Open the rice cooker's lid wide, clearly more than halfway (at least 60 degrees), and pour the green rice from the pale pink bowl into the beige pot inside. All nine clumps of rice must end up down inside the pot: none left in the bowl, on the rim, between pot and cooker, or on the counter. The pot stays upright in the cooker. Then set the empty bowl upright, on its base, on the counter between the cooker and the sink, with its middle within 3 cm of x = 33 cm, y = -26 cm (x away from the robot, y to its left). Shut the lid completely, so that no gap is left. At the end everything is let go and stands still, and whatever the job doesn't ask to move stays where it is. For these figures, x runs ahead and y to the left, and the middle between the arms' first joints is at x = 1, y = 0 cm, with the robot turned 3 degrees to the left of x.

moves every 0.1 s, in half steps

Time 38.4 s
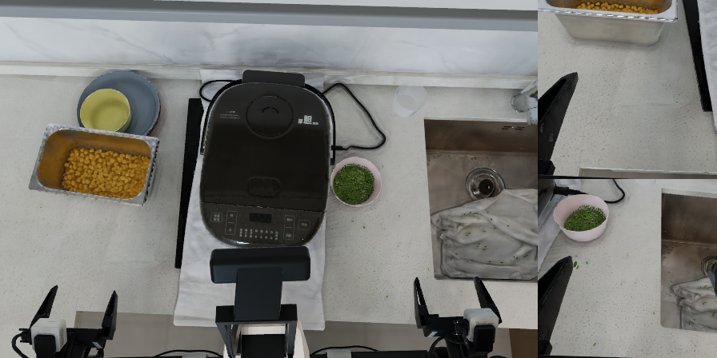C574 R579698259498533594600497503101 L415700254503537593600503496101

R494490518493498503494 L507482510496506499493
R492478536488496504494 L513468519489514502493
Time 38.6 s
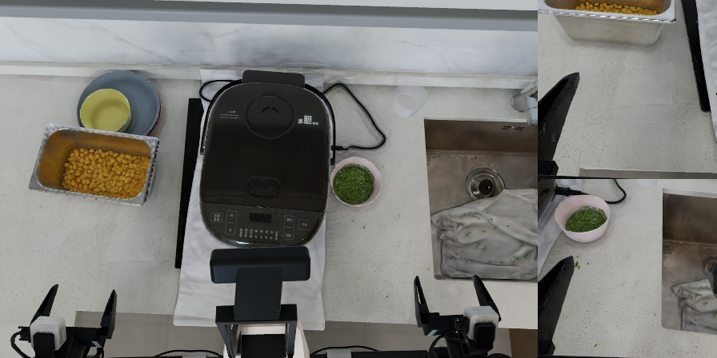C574 R578696260497534594600498504097 L416698256505538592600503493097

R489478554482496504487 L521452532484520501482
R485486563477494505490 L525448537484522501486
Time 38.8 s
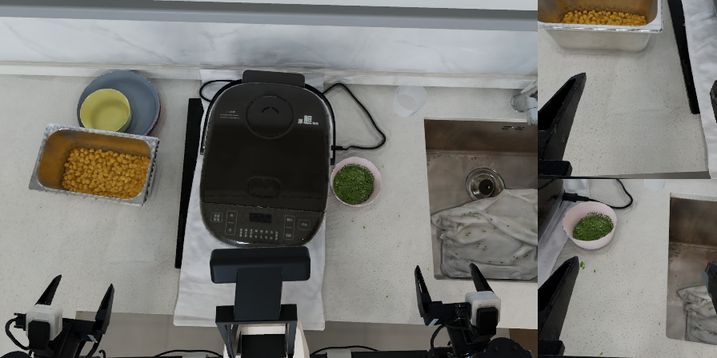C574 R577693265494538592600500507089 L418693259511542590599502487086

R490494559475496504494 L523454536483520503492
R489502561478496504491 L529458538483522503486
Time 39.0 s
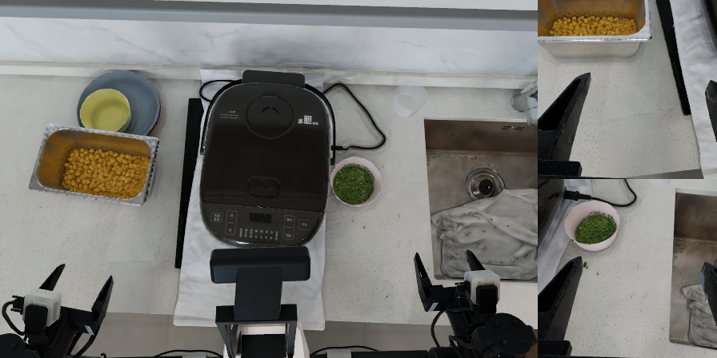C574 R576692271493544590600502507085 L421688263518547587598502479079

R487508564479496505492 L532460545483524503486
R487512564479496505495 L528462547485520504493
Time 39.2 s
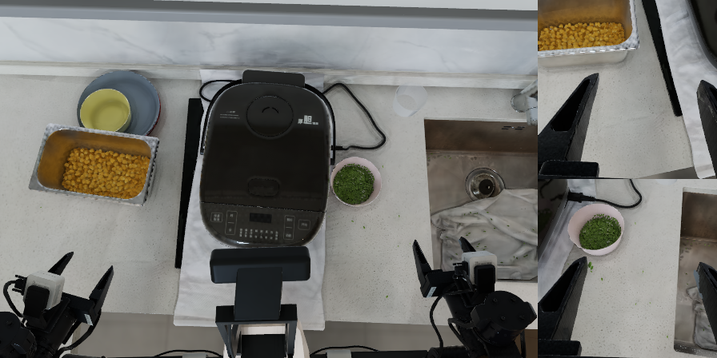C574 R574692276490548587599504509079 L423684268524551583596501472069

R488520562479496505492 L538468547487522505486
R489526564482496504492 L544472548487522505487
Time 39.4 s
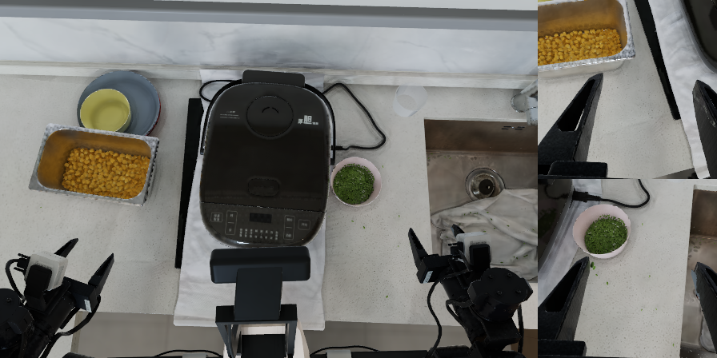C574 R573692282487552584599507511074 L426680273527555579594502467060

R490530562483498503495 L558474546486528502493
R490536559480498503493 L563480542488530504487
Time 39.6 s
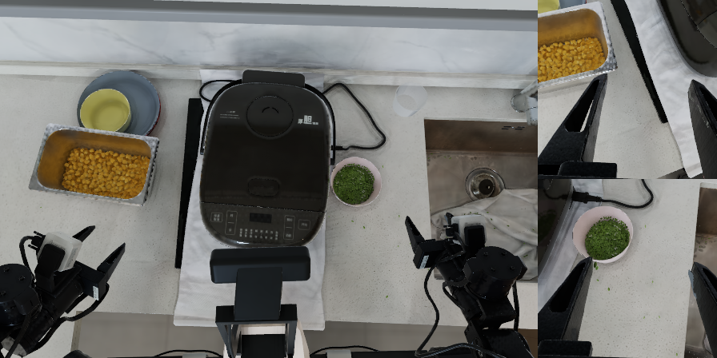C574 R572695288486556582599508512070 L432678277535558574590500457054

R488538558482498504493 L552486547488522506487
R488540558483498503500 L556490545488522506493
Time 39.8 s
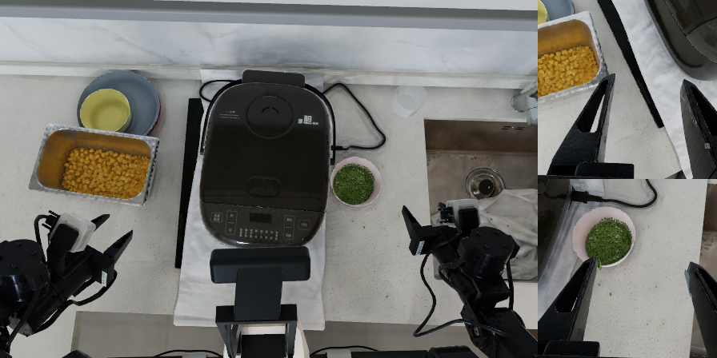C574 R571697293484559579599510512065 L437676282539561569587500451045

R487546552483498503493 L562494541490522507488
R486550551485498504494 L565498536491522506488
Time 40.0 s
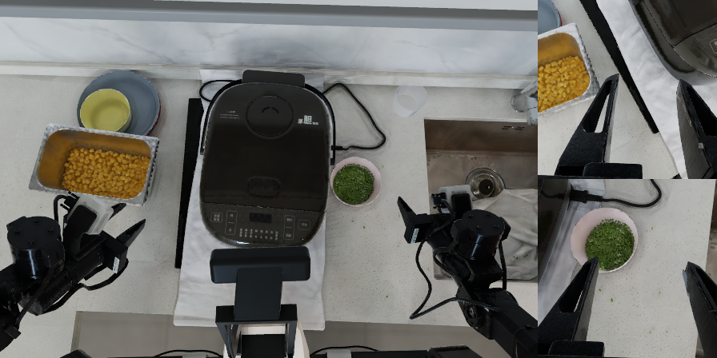C574 R569701298483562577599512512061 L444675286543564564583500445037

R487552550485496504500 L566500535490522507493
R489556546485496504493 L567504530490522507489
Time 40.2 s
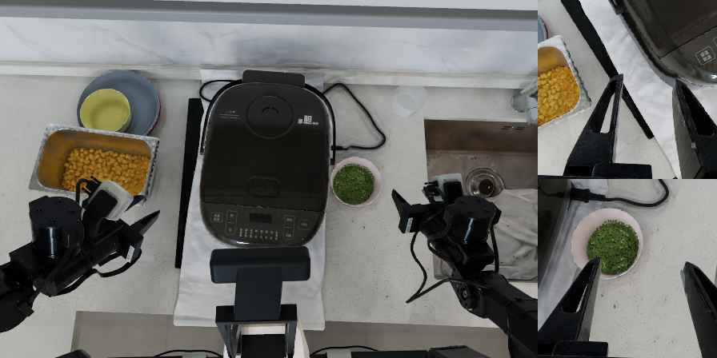C574 R568704302480565574598514514058 L450675290546566559579499439031

R492558543486498502494 L569506527493522507489
R491560540486500502500 L570508523493522507494
